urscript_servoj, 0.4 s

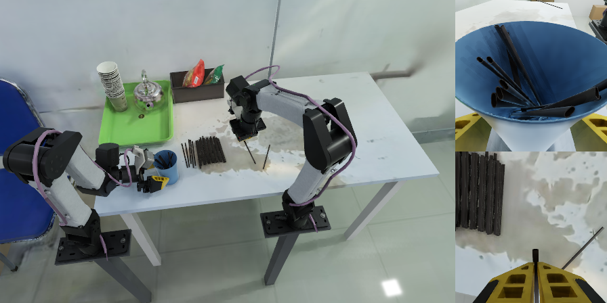R joints 26 84 64 -56 2 10, 270 -185 113, 22 6 -97, 28 -96 0, 3. L joints -18 94 11 50 58 26, 209 97 50, 17 -94 -29, -98 -19 4, 69. Camera -357 -40 851, 61 -9 -79, -13 -99 1
servoj([0.4530, 1.4679, 1.1123, -0.9855, 0.0388, 0.1693]) # right
rq_move(247) # right
servoj([-0.3087, 1.6477, 0.1899, 0.8758, 1.0056, 0.4615]) # left
rq_move(69) # left

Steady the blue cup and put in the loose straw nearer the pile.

servoj([0.4609, 1.4591, 1.1139, -0.9715, 0.0501, 0.1769]) # right
rq_move(255) # right
rq_move(80) # left
